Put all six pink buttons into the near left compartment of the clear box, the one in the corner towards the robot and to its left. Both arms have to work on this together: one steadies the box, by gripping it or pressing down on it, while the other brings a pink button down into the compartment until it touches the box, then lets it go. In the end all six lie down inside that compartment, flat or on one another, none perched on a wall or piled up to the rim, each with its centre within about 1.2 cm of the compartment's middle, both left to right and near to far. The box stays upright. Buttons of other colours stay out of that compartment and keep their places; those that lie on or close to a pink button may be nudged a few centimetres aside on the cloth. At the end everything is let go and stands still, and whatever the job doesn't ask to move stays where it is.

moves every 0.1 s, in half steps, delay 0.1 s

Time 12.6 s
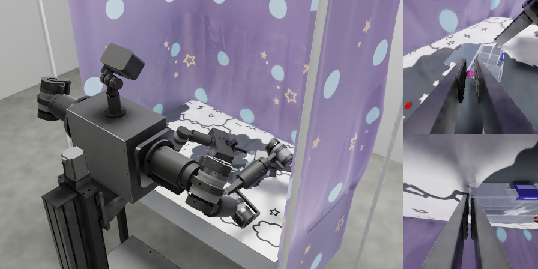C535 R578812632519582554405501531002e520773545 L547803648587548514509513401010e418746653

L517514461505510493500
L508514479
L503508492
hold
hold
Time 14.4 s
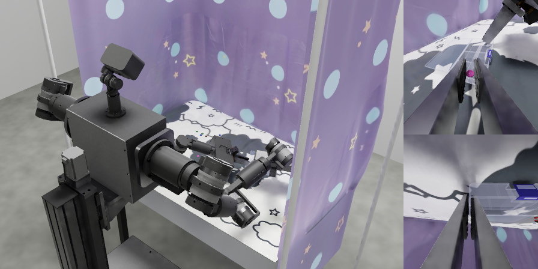C535 R578812632519582554405501531002e520773545 L549808642590543510504516401010e416754647

L501502499
L500502500
L500504500
L500504500
L500504497e506490500
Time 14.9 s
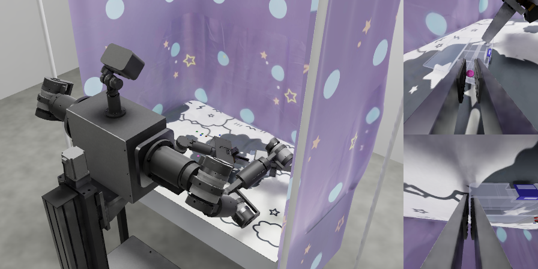C535 R578812632519582554405501531002e520773545 L549808642590543510504516401010e416754646

L500504497e506490500
L500504500
hold
L500502500
L500504500
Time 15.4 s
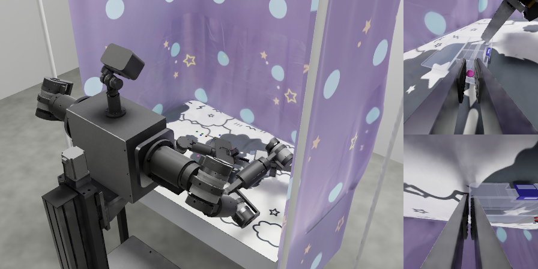C535 R578812632519582554405501531002e520773545 L549809641590543510503516401010e417754646

L500500500
L500500500
hold
hold
L506498498
L512496495
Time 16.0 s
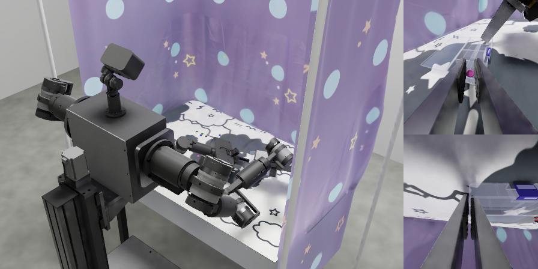C535 R578812632519582554405501531002e520773545 L549809641590543510503516401010e417754645

L512498495
L511498501
L508498501
L507496502
L503496500500500500514
